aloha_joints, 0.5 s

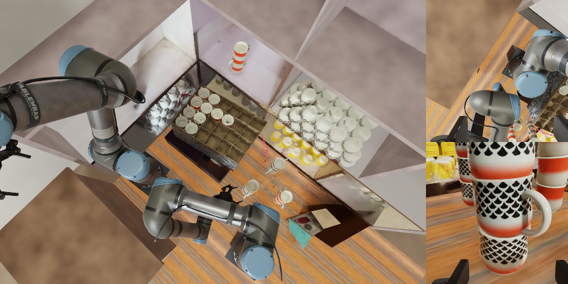R joints 20 -183 -116 -36 57 165, 234 -140 51, 77 -54 -34, -58 -82 1, 87. L joints 99 -65 -65 -144 101 69, -163 365 1017, 9 -15 -98, 86 50 0, 87. Camera 47 -66 1603, 23 17 -96, 59 -81 0
[1.730, -1.127, -1.137, -2.506, 1.762, 1.199, 1.00, 0.354, -3.186, -2.026, -0.625, 0.999, 2.887, 0.99]

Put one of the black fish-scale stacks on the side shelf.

[1.730, -1.127, -1.137, -2.506, 1.762, 1.199, 1.00, 0.224, -3.258, -2.010, -0.526, 0.884, 2.815, 0.99]
